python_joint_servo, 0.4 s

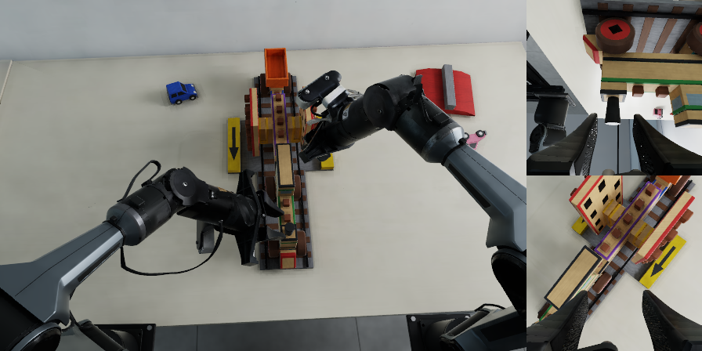R joints 28 99 -82 11 58 -15, 348 -80 194, 27 31 -91, 63 -77 -8, 57. L joints -34 88 -49 -58 44 -88, 200 7 154, 1 -69 -72, 100 1 -1, 39. Camera -25 34 827, 43 -1 -90, -3 -100 0
right.servo_j([0.484, 1.725, -1.438, 0.195, 1.011, -0.253])
right.gripper.move(0.057)
left.servo_j([-0.589, 1.531, -0.859, -1.009, 0.771, -1.528])
left.gripper.move(0.039)

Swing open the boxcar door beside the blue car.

right.servo_j([0.473, 1.873, -1.666, 0.069, 1.047, 0.100])
right.gripper.move(0.058)
left.servo_j([-0.586, 1.511, -0.863, -0.993, 0.788, -1.547])
